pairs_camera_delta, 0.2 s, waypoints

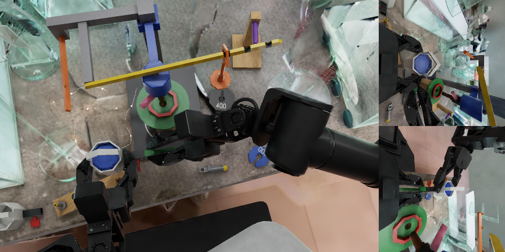R -84 59 819, -77 27 58, -17 -96 22, 14. L -176 59 799, -15 -69 70, 99 -17 5, 64. Camera 977, 0 -23 -97

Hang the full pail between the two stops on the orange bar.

R: position x=-2 y=+2 z=+0 rotation rx=+0.0 ry=-0.4 rz=+0.1 grip=+18 | L: position x=+0 y=+0 z=+0 rotation rx=+0.0 ry=+0.1 rz=+0.1 grip=-41
